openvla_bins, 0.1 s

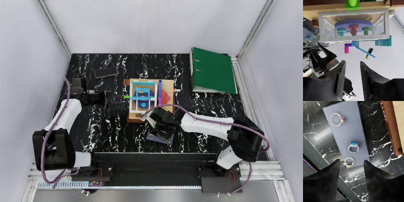R 65 170 948, -28 31 91, 46 -79 40, 43. L -160 -10 910, 73 -6 68, 4 -99 -12, 28. Camera 968, -1 -51 -86

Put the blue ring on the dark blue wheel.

128 129 130 127 129 130 123 128 128 128 128 128 128 81
